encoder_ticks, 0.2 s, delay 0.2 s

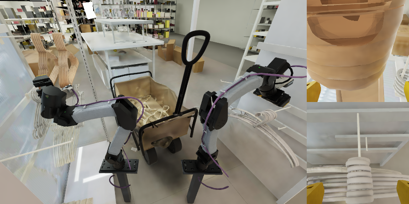R joints -65 79 100 -62 3 3, 142 -556 697, 27 -71 -65, -94 -35 0, 75. L joints 92 64 53 38 59 64, 132 533 773, 84 48 23, 22 8 -97, 87. Camera -434 25 1053, 84 2 -55, 2 -100 -1
1306,2944,3189,1339,2085,2082,75,3096,2779,2653,2485,2723,2774,87

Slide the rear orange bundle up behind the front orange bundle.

1316,2916,3178,1296,2096,2089,76,3113,2811,2676,2521,2751,2756,88
